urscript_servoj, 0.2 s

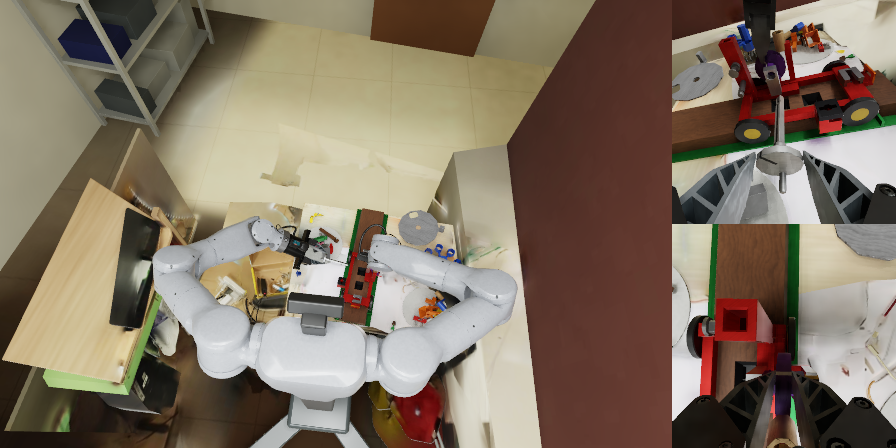R joints -11 -38 -16 -114 141 11 -65, 388 -157 99, 28 -3 -96, -10 -99 0, 11. L joints 28 -42 8 -81 -38 -18 -41, 390 32 91, -1 -84 -54, -97 15 -20, 37. Camera -155 -47 1355, 48 3 -88, 10 -99 2
servoj([-0.1937, -0.6549, -0.2785, -1.9918, 2.4620, 0.2002, -1.1411]) # right
rq_move(221) # right
servoj([0.4821, -0.7404, 0.1381, -1.4134, -0.6680, -0.3097, -0.7175]) # left
rq_move(141) # left

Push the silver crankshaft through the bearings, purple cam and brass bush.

rq_move(255) # right
servoj([0.5045, -0.7640, 0.1332, -1.4156, -0.6542, -0.3297, -0.6623]) # left
rq_move(255) # left
